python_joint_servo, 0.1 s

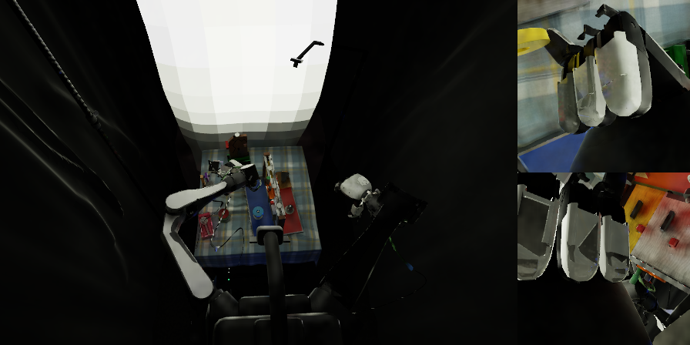R joints -95 -23 50 9 72 -40, 362 -324 124, -6 46 -89, -94 -33 -11, 86, tips 37 132 72, 41 18 87, 26 79 3, 39 82 -12, 57 74 -22. L joints 13 -92 83 46 73 44, 460 177 71, -47 54 -70, 84 4 -54, 42, tips 22 -106 82, 23 -42 87, 19 -76 14, 35 -76 4, 52 -75 -7. Camera -126 46 1162, 52 -3 -85, -4 -100 1
right.servo_j([-1.664, -0.400, 0.876, 0.153, 1.264, -0.706])
right.gripper.move(0.086)
right.move_thumb(0.037, 0.132, 0.072)
right.move_index(0.041, 0.018, 0.087)
right.move_middle(0.026, 0.079, 0.003)
right.move_ring(0.039, 0.082, -0.012)
right.move_little(0.057, 0.074, -0.022)
left.servo_j([0.234, -1.612, 1.453, 0.795, 1.266, 0.762])
left.gripper.move(0.042)
left.move_thumb(0.022, -0.106, 0.082)
left.move_index(0.023, -0.042, 0.087)
left.move_middle(0.019, -0.076, 0.014)
left.move_ring(0.035, -0.076, 0.004)
left.move_little(0.052, -0.075, -0.007)

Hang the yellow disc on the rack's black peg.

right.gripper.move(0.088)
right.move_thumb(0.037, 0.131, 0.072)
right.move_index(0.041, 0.019, 0.087)
left.servo_j([0.248, -1.672, 1.540, 0.794, 1.290, 0.818])
left.gripper.move(0.024)
